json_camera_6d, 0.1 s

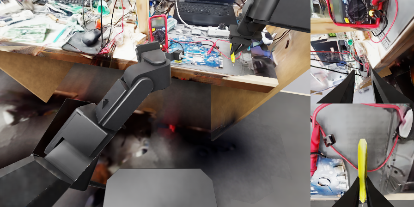R 314 -206 555, 2 50 87, 98 16 -11, 9. L -41 -176 474, -30 -59 75, 10 76 64, 26. Base. Camera 411, 0 -51 -86
{"right": {"position": [0.314, -0.206, 0.555], "rotation": [0.194, -0.853, 0.484, 0.981, 0.161, -0.110], "gripper": 0.009}, "left": {"position": [-0.041, -0.176, 0.474], "rotation": [0.949, -0.267, 0.168, 0.102, 0.763, 0.638], "gripper": 0.026}, "base": [0.000, 0.000, 0.000]}

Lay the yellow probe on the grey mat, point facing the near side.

{"right": {"position": [0.314, -0.203, 0.559], "rotation": [0.194, -0.853, 0.484, 0.981, 0.161, -0.110], "gripper": 0.005}, "left": {"position": [-0.041, -0.176, 0.474], "rotation": [0.949, -0.267, 0.170, 0.101, 0.764, 0.637], "gripper": 0.028}, "base": [0.000, 0.000, 0.001]}
